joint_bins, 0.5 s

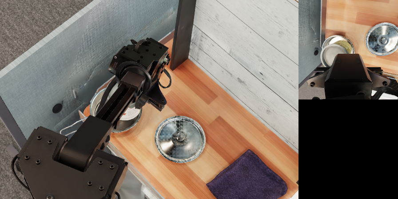R joints 27 8 22 11 61 9, 251 162 106, -7 15 -99, 20 -97 -16, 8. Camera 17 -147 852, 30 35 -89, 76 -65 0

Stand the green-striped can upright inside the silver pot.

133 134 141 127 109 127 15
